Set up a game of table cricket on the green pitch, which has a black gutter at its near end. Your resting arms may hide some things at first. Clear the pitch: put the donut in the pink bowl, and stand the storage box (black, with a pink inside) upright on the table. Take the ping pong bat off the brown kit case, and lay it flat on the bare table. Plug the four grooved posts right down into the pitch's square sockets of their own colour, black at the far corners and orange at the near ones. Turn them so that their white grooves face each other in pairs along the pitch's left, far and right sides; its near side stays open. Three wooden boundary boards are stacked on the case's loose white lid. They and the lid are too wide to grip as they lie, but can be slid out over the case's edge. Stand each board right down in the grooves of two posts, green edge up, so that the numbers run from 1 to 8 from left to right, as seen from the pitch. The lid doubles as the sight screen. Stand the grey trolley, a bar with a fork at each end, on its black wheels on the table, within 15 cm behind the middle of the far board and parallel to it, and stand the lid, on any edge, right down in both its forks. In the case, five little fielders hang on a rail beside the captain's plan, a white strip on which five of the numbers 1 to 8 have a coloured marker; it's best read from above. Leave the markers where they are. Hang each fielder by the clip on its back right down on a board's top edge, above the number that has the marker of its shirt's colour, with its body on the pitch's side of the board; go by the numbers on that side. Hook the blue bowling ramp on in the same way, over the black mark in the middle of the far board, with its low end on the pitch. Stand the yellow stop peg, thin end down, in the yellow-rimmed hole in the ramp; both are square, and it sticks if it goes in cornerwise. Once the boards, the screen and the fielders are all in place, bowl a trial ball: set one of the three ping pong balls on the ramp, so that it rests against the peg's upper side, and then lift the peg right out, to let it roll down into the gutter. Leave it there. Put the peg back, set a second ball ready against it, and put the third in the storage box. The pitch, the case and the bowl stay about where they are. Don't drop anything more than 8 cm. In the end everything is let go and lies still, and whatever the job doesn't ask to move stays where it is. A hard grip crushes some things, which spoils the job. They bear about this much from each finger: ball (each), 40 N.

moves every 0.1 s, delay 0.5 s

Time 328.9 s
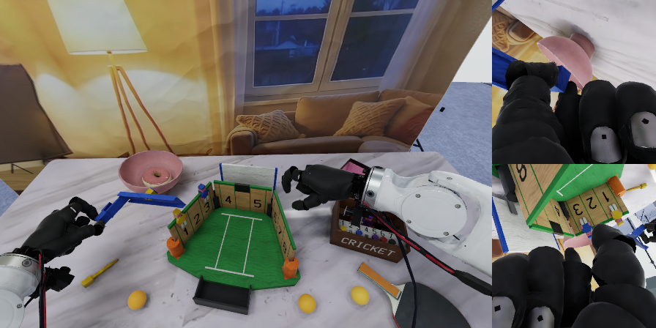C544 R528599324433572486520500402029e613553233 L417608318563545563427508568014e375552199

R535498499501507495500 L515494509500511504490
R536498499501507494500 L514494509500511505490
R536498498501506493500 L515494509500512505490
R535498499501506493500 L516494509501512504490
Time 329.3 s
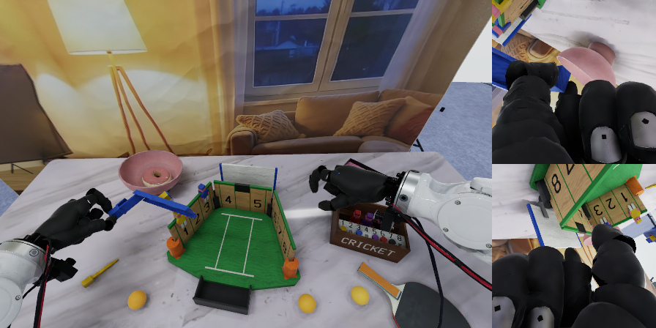C544 R543598323435576494508499400029e618546225 L424606321570549551439504579014e374551203

R536498499501505493500 L515494509501511504490
R536497499501504493500 L516495509500510505490
R536497499501505492500 L516494509500510505490
R522498500501503495500 L520493510500512508490
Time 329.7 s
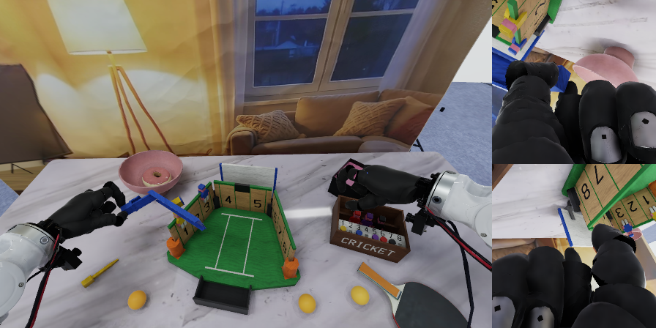C544 R558597322442581501498499400029e622540219 L431605323575555537455501589014e375552207

R506499500 L522493512500513511490
L524491513501513512490
L524492513501512513490
L525492512500511514490
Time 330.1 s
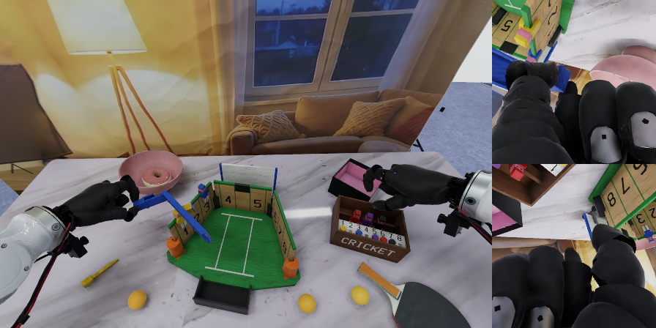C544 R573597322451587505491501400029e623535214 L437604325575561525470499595014e376555212

L525491512500511514490
L525491512501512514490
L525492512501512514490
L526492512500511514490
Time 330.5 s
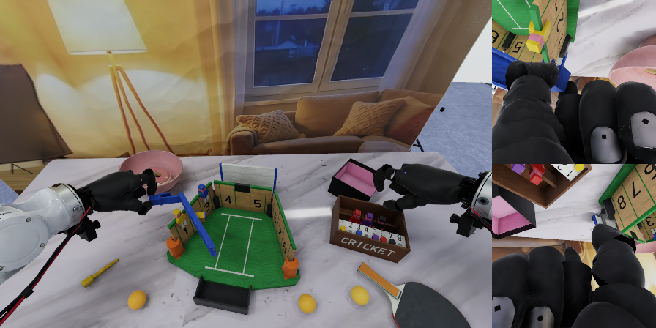C544 R574596322452587506490501400029e624533213 L446603329565575510489496599014e380559220

L526492512500510514490
L526492512501508516490
L526493511502507517490
L526493510503505517490
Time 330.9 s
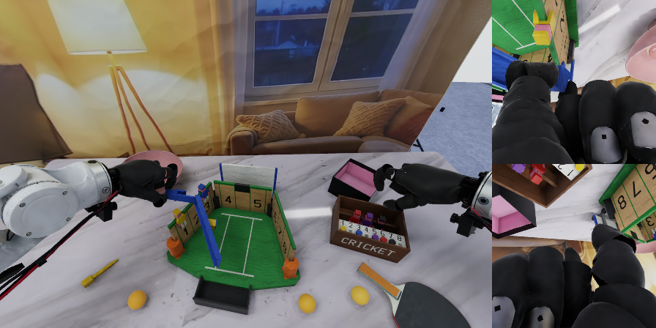C544 R574596322452587506490502400029e624533213 L455602332548588500507496600014e385562232

L525494510503504518490
L526494509503504517490
L526494509503504517490
L525495509502504518490
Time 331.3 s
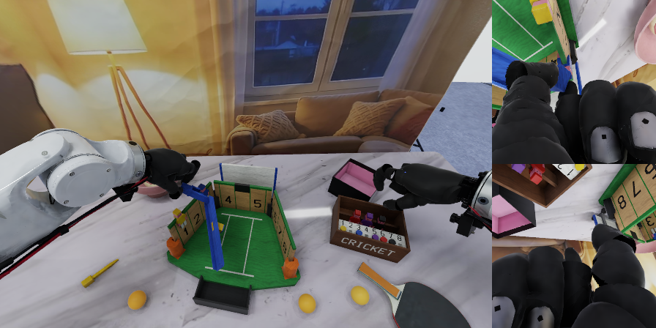C544 R574596322452587506490502400029e624533213 L463601336528596496518499598014e392562243

L525495509502504518490
L525495509503503518490
L524495508504502519490
L524496508505500518490
